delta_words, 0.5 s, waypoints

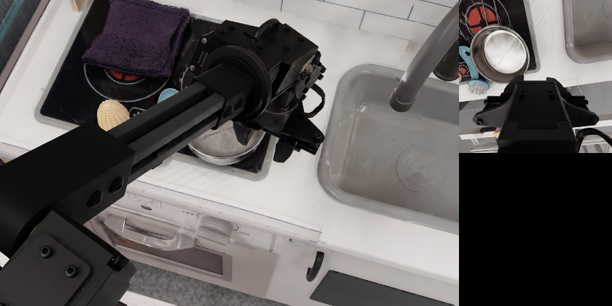R 35 511 243, -3 100 3, 89 4 -46, 33. Camera 659, 0 91 41, 100 0 0

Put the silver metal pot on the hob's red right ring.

R left 2 down 23 away 26 tipnear 2 ccw 1 tipright 1 close 1
